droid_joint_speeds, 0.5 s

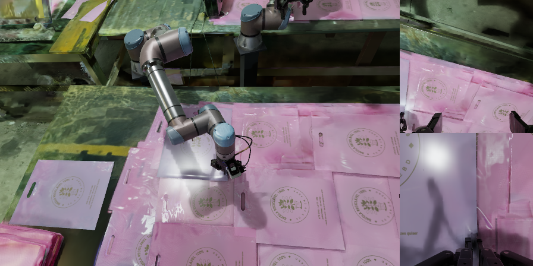R joints 102 -29 41 -102 -90 31, 810 -27 31, 0 -1 -100, 32 95 0, 8. L joints 72 -125 113 -103 -82 -15, 378 388 417, 46 0 -89, 1 100 0, 87. Camera 1353 -131 1162, -57 2 -82, 20 97 -11

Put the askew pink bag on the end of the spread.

[0.00, -0.03, 0.00, 0.03, 0.00, 0.00, 0.50, 0.40, -0.17, 0.14, 0.12, -0.12, 0.18, 0.01]
